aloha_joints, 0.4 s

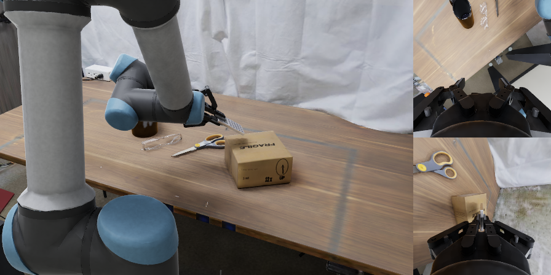R joints -164 -73 128 -166 -145 -27, 495 -180 170, 43 -73 -53, 28 -45 85, 7. L joints -204 -116 115 -89 -90 17, 333 250 319, 1 0 -100, -65 -76 -1, 85. Camera -365 -526 620, 80 35 -48, 40 -91 0
[-3.555, -2.033, 2.010, -1.560, -1.572, 0.297, 1.00, -2.862, -1.277, 2.229, -2.904, -2.535, -0.466, 0.09]

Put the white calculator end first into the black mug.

[-3.555, -2.033, 2.010, -1.560, -1.572, 0.297, 1.00, -2.797, -1.348, 1.814, -2.154, -2.150, -0.227, 0.00]
